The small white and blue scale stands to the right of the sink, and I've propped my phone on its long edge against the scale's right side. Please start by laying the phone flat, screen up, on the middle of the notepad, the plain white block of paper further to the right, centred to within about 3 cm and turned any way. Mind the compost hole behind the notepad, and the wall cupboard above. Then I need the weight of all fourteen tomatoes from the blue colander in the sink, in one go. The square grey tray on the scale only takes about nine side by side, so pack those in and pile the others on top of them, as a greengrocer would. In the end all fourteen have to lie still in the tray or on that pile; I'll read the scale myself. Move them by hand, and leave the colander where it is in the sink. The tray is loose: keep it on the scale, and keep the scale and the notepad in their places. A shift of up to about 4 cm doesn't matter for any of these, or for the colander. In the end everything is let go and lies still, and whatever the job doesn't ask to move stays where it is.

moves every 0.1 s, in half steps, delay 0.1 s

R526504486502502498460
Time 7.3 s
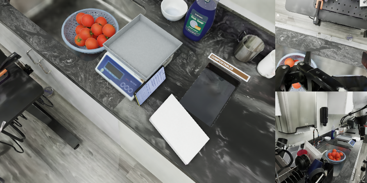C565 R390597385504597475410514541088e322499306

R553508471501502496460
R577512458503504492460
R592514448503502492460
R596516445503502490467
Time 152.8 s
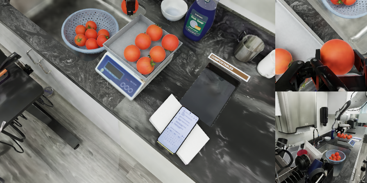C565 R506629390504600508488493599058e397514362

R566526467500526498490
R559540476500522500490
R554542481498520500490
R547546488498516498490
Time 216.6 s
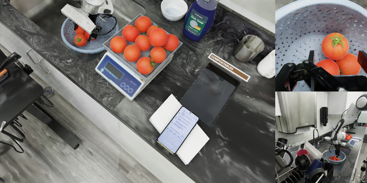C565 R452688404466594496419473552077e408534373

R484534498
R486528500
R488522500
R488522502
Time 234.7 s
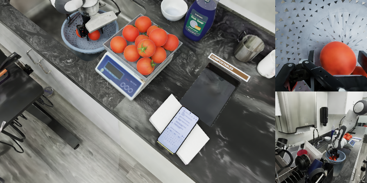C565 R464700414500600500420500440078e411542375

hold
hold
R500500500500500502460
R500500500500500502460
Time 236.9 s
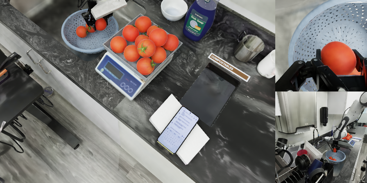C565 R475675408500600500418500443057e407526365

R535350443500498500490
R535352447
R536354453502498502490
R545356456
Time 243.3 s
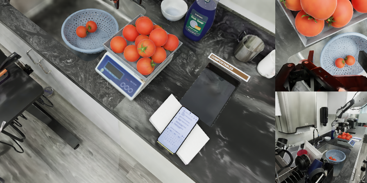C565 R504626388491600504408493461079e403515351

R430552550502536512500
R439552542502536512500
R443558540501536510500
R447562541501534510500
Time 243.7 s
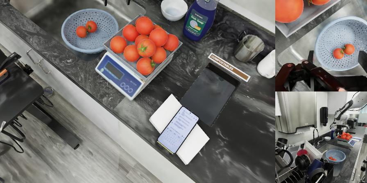C565 R494633396485599507404487475079e402515354

R447570545501534510500
R450578547502534512500
R452584547502534512500
R456586546502532512500
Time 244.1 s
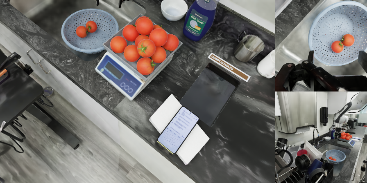C565 R485641402481598511402482489079e402516356

R456586546501532510500
R456586546499532510500
R456584546499532510500
R456584548499532510500
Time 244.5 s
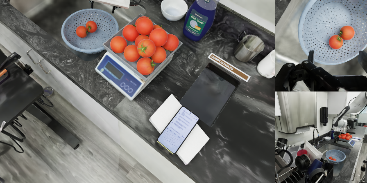C565 R478652409477596515403477503079e404520359

R456584548501530510500
R458580546501530510500
R470562532501524508500
R477556525499518506500
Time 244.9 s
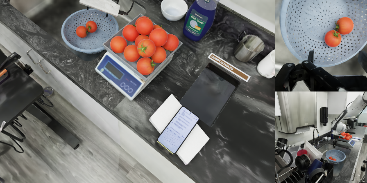C565 R471663416475595519405472515079e407524362

R483550520499514504500
R484546520499512504500
R486544520499512504500
R488540518498510502500
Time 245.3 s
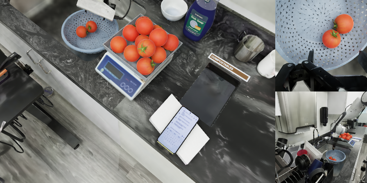C565 R468669418474594520407470520079e408527363

R492536515500510502500
R492532515500508502500
R494530513500508502500
R494528513498508502500
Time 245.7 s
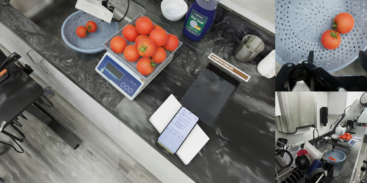C565 R466673420473594521407469522079e409529364

R494528513498508502500
R496524513498508502500
R497520510498506502500
R501516508
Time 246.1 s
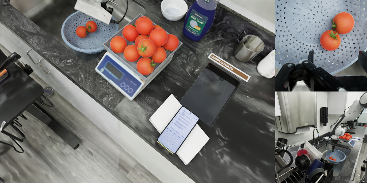C565 R465675420473594522408468523079e410530365

R503514508
R503512508
R503512508
R503512508
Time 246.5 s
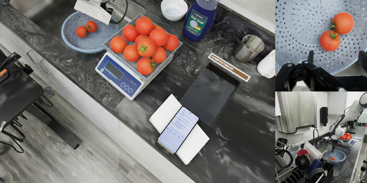C565 R465675420473594521408468524079e410530365

R505510507
R505506505
R504504501
hold
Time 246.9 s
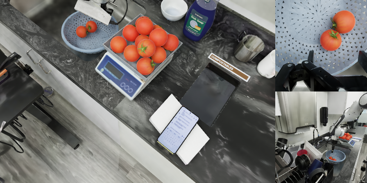C565 R465676422473594522409467525079e410532365

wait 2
R499498496
R499498496
R499498496
R499498496
R499498496
hold
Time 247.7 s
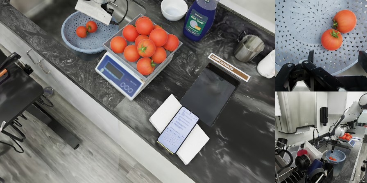C565 R466677422473594522409468525079e411532365

hold
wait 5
R491526505
R481554513
R478568515
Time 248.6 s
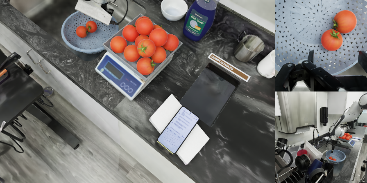C565 R465677422473594521409468525079e411533366

R476582519
R479582523
R485572524
R491562523
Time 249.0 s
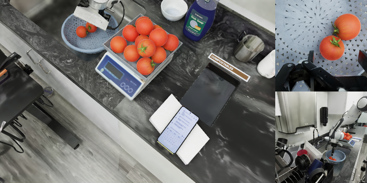C565 R461687422472594521409467525079e413537367

R499544520
R501538520
R502532518
R500532518
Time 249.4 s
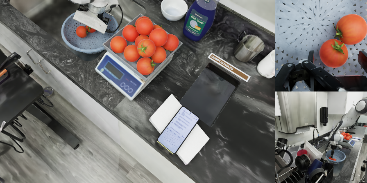C565 R460692424472594521409467525079e414542369

R500532516
R498532516
R498534516
R498530516
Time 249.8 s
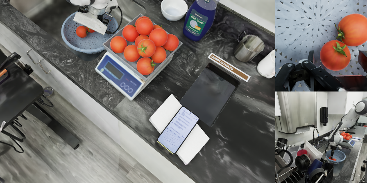C565 R459695425472594521409467525079e415544369

R500526514
R502520514
R504514512
R504512512
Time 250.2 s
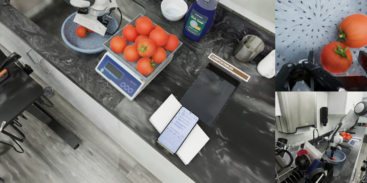C565 R459697425472594521409467525079e415545370

R504512512
R504512512
R501512510
R501510508
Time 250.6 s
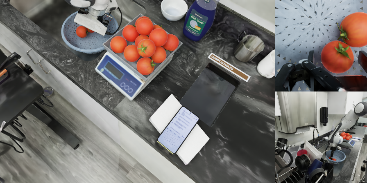C565 R459698426473594521409468525079e415546370

R501506504
hold
hold
R500496500
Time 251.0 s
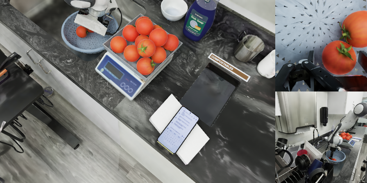C565 R459699426473594521409468525079e415547371

hold
hold
hold
hold
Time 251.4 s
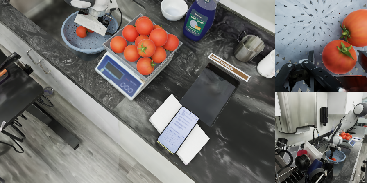C565 R459699427473594521409468526079e415547371

hold
hold
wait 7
R498498498502500500460
R498498498500500500460
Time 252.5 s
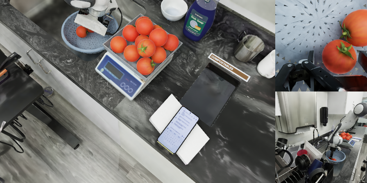C565 R459699427473594522409468525077e415547371

R498498498500500500460
R500498498500500500460
R500498498500500498460
R499498496500500500460
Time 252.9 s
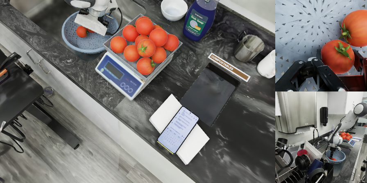C565 R459699427473594522409468525055e415547371

R497498496500500500460
R500498498500500500460
hold
hold
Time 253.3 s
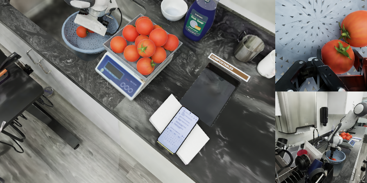C565 R459699426473594522409468525055e415547370

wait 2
R509468493
R519436487
R527406474500498498490
R530384464
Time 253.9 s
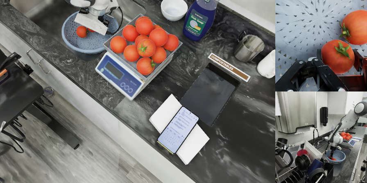C565 R460697426474594522409469525055e415546370

R531372443496494497490
R533370429491492495490
R534370419489490493490
R533372415487488494490
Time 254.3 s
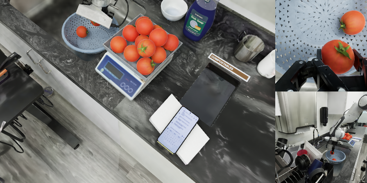C565 R468678420478595522407472525055e411532365

R533374417487488494490
R535374417487488492490
R536376419489488491490
R538376418489488491490
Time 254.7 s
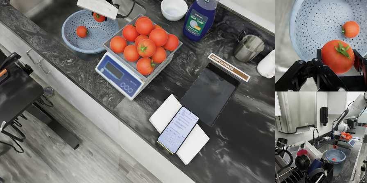C565 R475662410481597518405478522055e405521360

R538378418489488491490
R541378416487488492490
R545382413487488490490
R549386411487488490490
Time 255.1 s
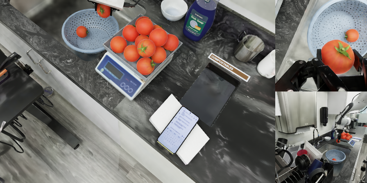C565 R483642397487598513403485517055e398512354

R554396406487488490490
R562406401489488489490
R564430405489490491490
R567450411489492493490
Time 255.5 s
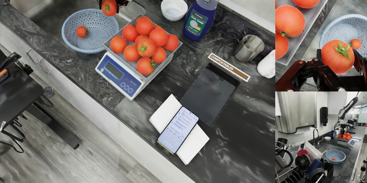C565 R490627383493599508401492513055e393506350

R566466417489492495490
R566482421489492495490
R570492422489492495490
R572500422489492495490
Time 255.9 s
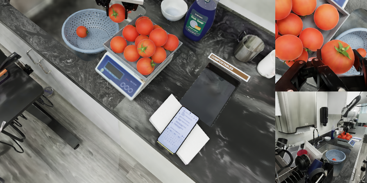C565 R498621370498600505401497510055e392505346

R561506446492494497490
R555526458492494499490
R550540469492496499490
R547546476494496499490
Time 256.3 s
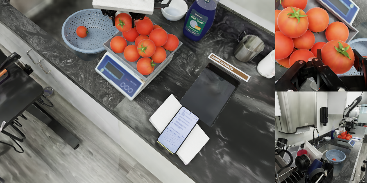C565 R502621361499600504400499508055e394507345

R544548482494496499490
R541544489494498499490
R538538495496498497490
R536532499496498497490
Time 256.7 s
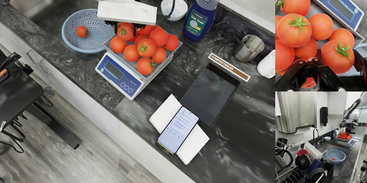C565 R504627358499600503400499507055e398509345

R534522500
R530520500
R530520500
R530524500
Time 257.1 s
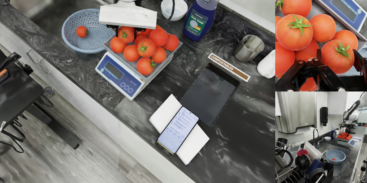C565 R505630358499600503400499507055e399510345

R528526500
R528522500
R528516500
R526512501
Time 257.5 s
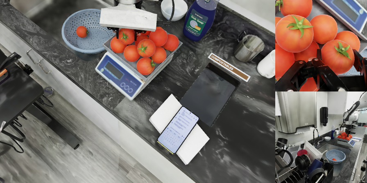C565 R505632358500600502400499507055e400511345

R526512501
R526512501
R524512501
R520512499
R512508500
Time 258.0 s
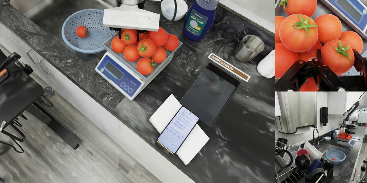C565 R507632358500600502400500507055e401512345

R504506499
hold
R497500496
R497500496
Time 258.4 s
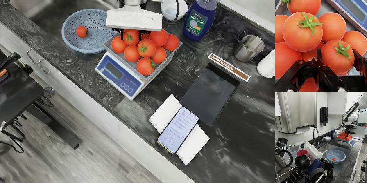C565 R509634359500600501400500506055e402514346

R497498496
R498498498498502502519
R498498498498502502519
R498498498498502502519
R496498501500502502512
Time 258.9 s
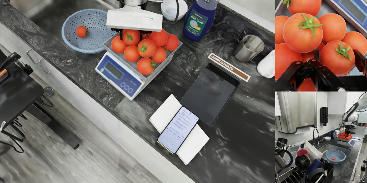C565 R509634358500600500400500506066e403514346

R497494504
R497492504
R497494504
R497496504
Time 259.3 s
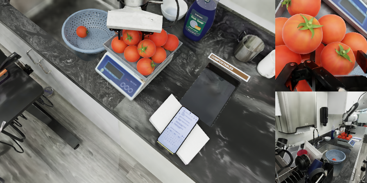C565 R509634358500600500400500507073e403514346

R496496503
R496496503
R496496503
R496496503
R495462505
R493426505
R473422528500492500500
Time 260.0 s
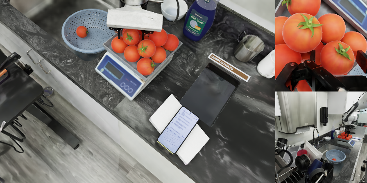C565 R508633358499600500400499507073e402513346

R456430546500484502500
R441452558498478502500
R428482564496472503500
R420500563497470504500
